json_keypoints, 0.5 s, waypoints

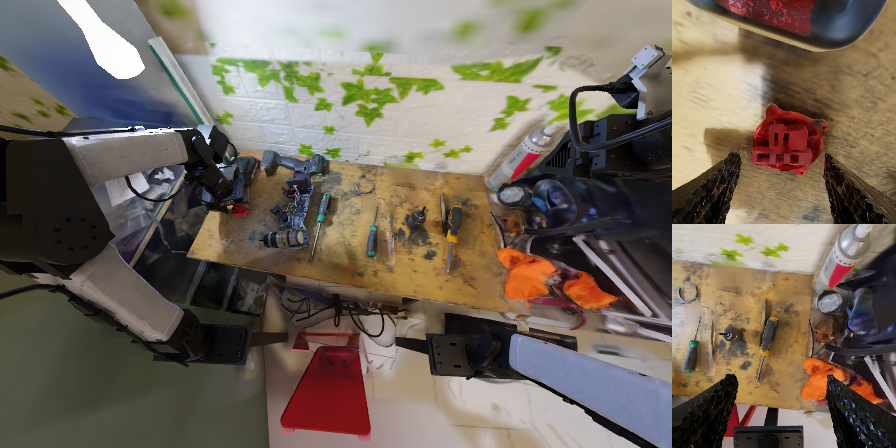R 275 -359 296, 44 0 -90, -3 -100 -1, 71. L 354 310 23, 2 1 -100, 22 -98 -1, 66. Camera 34 -15 561, 45 5 -89, 4 -100 -3
{"right": {"points": [222.2, -358.2, 403.9, 276.1, -313.1, 296.5, 273.2, -404.2, 295.5]}, "left": {"points": [351.1, 308.7, 143.0, 363.0, 268.2, 22.8, 344.2, 351.8, 23.3]}}

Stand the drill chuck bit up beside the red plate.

{"right": {"points": [222.1, -358.2, 403.8, 275.9, -313.6, 296.4, 273.1, -403.5, 295.4]}, "left": {"points": [340.1, 279.8, 198.0, 358.0, 239.3, 78.3, 343.6, 324.9, 78.7]}}
